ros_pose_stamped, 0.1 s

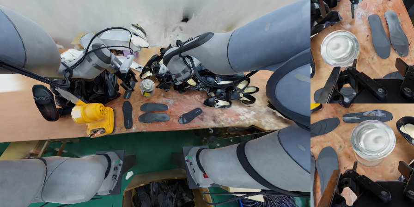R 550 -45 143, 16 60 -79, 97 -26 0, 88. L 482 121 196, -13 -51 -85, -98 21 3, 84. Camera 66 6 701, 47 -4 -88, -5 -100 2
right_pose: {position: {x: 0.5499, y: -0.0454, z: 0.1432}, orientation: {x: -0.749, y: -0.577, z: -0.258, w: 0.199}}
right_gripper: {position: 0.0878}
left_pose: {position: {x: 0.4818, y: 0.1208, z: 0.1959}, orientation: {x: 0.606, y: -0.747, z: 0.162, w: 0.221}}
left_gripper: {position: 0.0838}

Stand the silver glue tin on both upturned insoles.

right_pose: {position: {x: 0.5499, y: -0.0453, z: 0.1432}, orientation: {x: -0.749, y: -0.577, z: -0.258, w: 0.198}}
right_gripper: {position: 0.0876}
left_pose: {position: {x: 0.5337, y: 0.1275, z: 0.1919}, orientation: {x: 0.582, y: -0.748, z: 0.192, w: 0.254}}
left_gripper: {position: 0.0841}
